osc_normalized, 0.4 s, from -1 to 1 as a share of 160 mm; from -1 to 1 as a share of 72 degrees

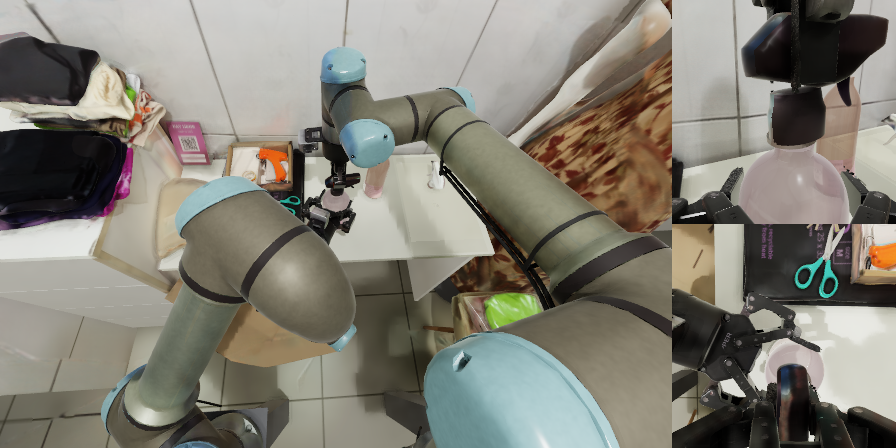R 577 1 210, -1 0 -100, 100 0 -1, 25. L 591 -4 113, 88 -41 -23, -42 -91 0, 79. Camera 145 51 806, 46 -6 -89, -6 -100 3

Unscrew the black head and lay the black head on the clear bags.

[0.000, -0.014, 0.077, 0.000, 0.000, 0.000, 0.99, 0.000, 0.000, 0.000, 0.000, 0.000, 0.000, -1.00]
